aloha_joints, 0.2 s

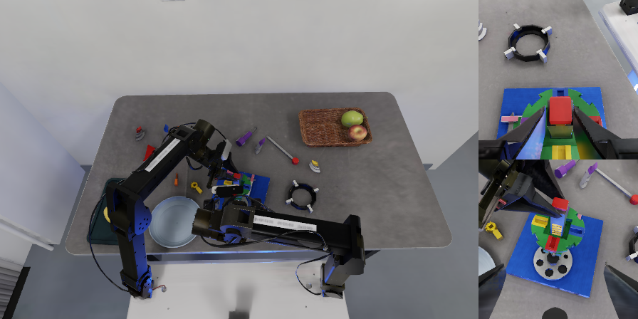R joints 78 96 97 -78 47 73, 196 -2 254, 72 0 -70, 0 -100 1, 84. L joints -28 111 103 -66 44 71, 312 -3 196, -20 -70 -68, -96 26 1, 22. Camera -121 -34 986, 53 2 -85, -1 -100 -3
[-0.491, 1.943, 1.798, -1.148, 0.768, 1.233, 0.26, 1.370, 1.677, 1.688, -1.361, 0.818, 1.267, 0.99]

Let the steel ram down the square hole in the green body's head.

[-0.490, 1.935, 1.762, -1.109, 0.778, 1.237, 0.00, 1.370, 1.677, 1.688, -1.361, 0.818, 1.267, 1.00]
